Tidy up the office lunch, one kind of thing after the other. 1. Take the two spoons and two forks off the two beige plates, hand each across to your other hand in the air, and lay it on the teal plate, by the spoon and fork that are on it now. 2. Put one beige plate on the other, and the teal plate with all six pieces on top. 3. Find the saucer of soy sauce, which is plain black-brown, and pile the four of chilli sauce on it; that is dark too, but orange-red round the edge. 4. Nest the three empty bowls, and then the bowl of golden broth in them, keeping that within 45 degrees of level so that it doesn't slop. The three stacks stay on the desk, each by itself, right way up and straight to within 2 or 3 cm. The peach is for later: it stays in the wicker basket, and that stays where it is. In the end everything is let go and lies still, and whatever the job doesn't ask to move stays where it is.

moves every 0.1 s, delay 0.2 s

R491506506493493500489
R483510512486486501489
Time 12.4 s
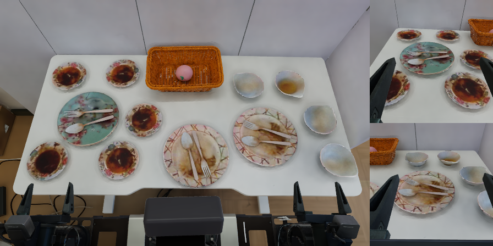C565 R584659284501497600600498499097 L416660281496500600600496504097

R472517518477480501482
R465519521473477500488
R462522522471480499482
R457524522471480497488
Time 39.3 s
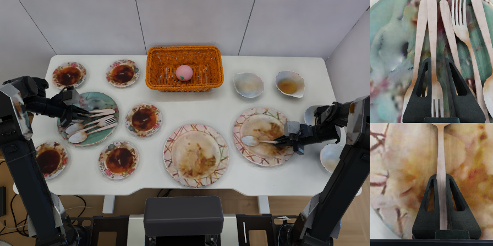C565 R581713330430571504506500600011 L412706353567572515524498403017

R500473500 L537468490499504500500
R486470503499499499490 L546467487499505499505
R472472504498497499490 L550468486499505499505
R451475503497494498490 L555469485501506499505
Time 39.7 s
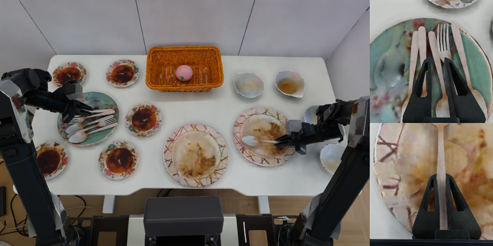C565 R580707329429571502506503600011 L421694351568572512521497402017

R441477503497493498490 L558470484503506499500
R429478503499492498490 L560471483504507498500
R424479504500493498490 L560473482504507498500
R420481506502494498490 L559478482505507498500
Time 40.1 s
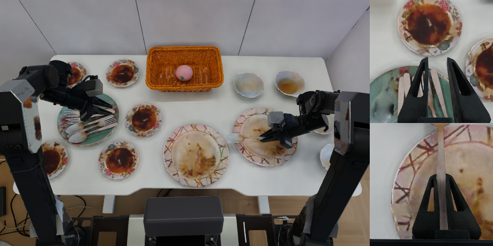C565 R562698329432573493501510600011 L442683346570571509515497401023

R419482507504495499490 L559480481505507498500
R420485507506496500490 L555485481504507498505
R421486507506498501490 L551490481504507498505
R425487507506499503490 L543499482502505499500
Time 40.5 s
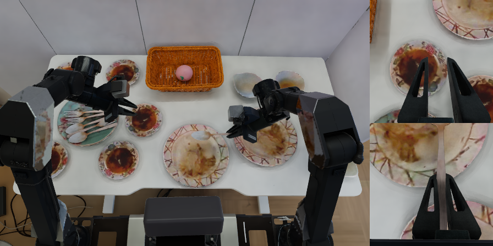C565 R536693329435575490497511599011 L462675342572569507509501400023

R429488507506500505490 L538505482500504500500
R443493505505501505490 L526514484498502503500
R453495504504501505490 L518521485496501506500
R474496503502501503490 L508515490497500504500
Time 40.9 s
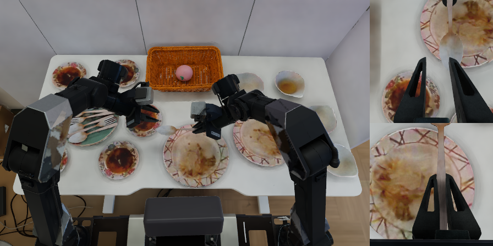C565 R505688331432573496498503600011 L481674336574567504502504400027

R490497503 L504507496
R499498503 L500502499
R500498503
R500498503
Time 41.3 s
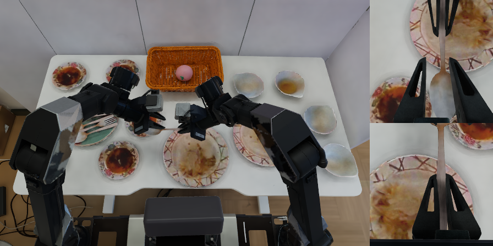C565 R495687330430571498498501600011 L484678333571570501501500400027

R500499502
hold
hold
hold
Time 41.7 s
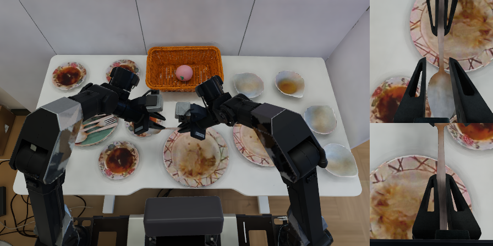C565 R495687331430571498498501600011 L484678332571570501501500400027

R500500501 L500500499
R501499502 L500500498499500501500
L502503496
L505507495
L509514496
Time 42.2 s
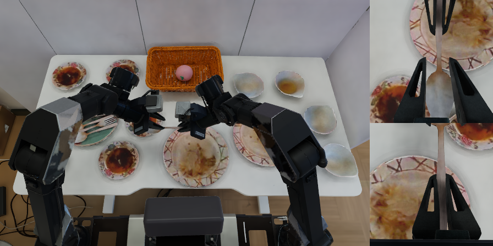C565 R495687332429571499499501600011 L484679332571570501501500400027

L510520496
L507517497
L505513497
L503506499500500500473
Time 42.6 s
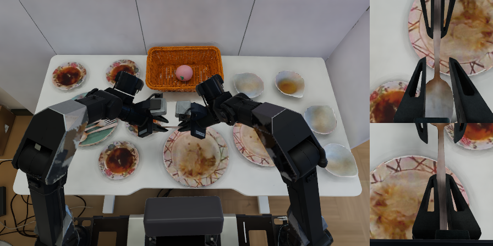C565 R495686332429571499499501600011 L487683332571570502502501400027

L502502499500501500472
L500501499500501500485
L500501498499500500492
R500500500501500500518 L500501498499500501492
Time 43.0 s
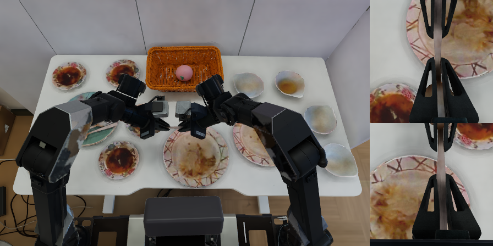C565 R495686332429571499499501600011 L488685332571570502502501400009

R500500500501500500518 L500501499500500500492
R504497500500500500514
R508494499
R516486499 L497501500
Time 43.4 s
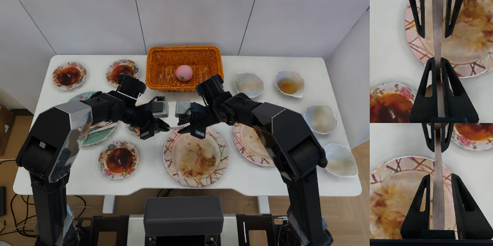C565 R495686332429571499499500600026 L487685331571571501502500400009

R521478499 L493501500
R531480497496504500500 L482502505498499501492
R539486495491509501500 L473502511497497501492
R549496490485515501500 L462504519495494501492
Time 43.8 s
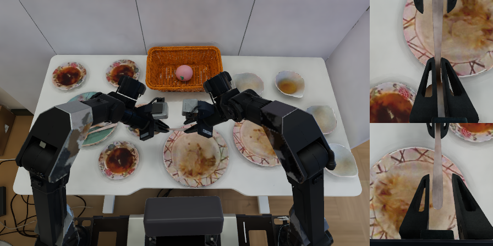C565 R502682331430571498499502600027 L486686330570571500501499400009

R556504486481519500500 L457507522494493502492
R562509482478524501500 L451509525494492502492
R565512481476528502500 L448508528494491501492
R568515480475532504500 L444509530494490500492
